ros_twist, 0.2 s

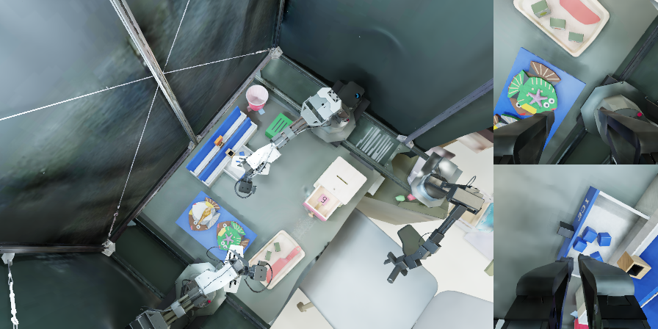R 156 -56 103, 14 -7 -99, 90 42 9, 4. L -44 296 232, -1 0 -100, -51 86 0, 52. Camera -40 195 1511, 14 -17 -97, -78 -62 -1

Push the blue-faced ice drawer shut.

right_twist: {linear: {x: -0.032, y: -0.008, z: -0.011}, angular: {x: -0.22, y: -0.16, z: 0.65}}
right_gripper: {position: 0.005}
left_twist: {linear: {x: 0.000, y: 0.000, z: 0.000}, angular: {x: 0.00, y: 0.00, z: 0.00}}
left_gripper: {position: 0.052}
